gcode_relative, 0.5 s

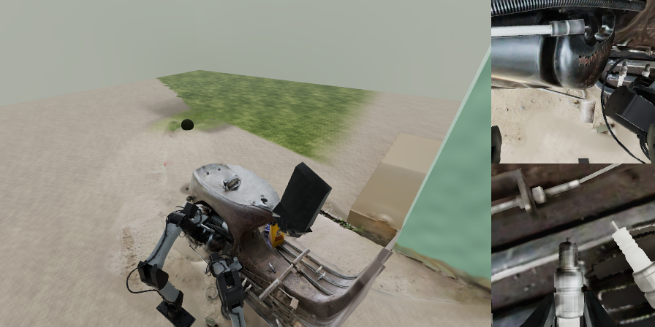R 329 83 15, 56 -24 -79, -40 -92 0, 20. L 272 273 309, 48 -1 -88, -1 -100 1, 98. Camera -298 -414 1273, 71 48 -51, 56 -83 0

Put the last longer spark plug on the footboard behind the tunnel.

T1 G91 G1 X6.8 Y6.9 Z44.8 A0.2 B-0.6 C0.0 S5.8
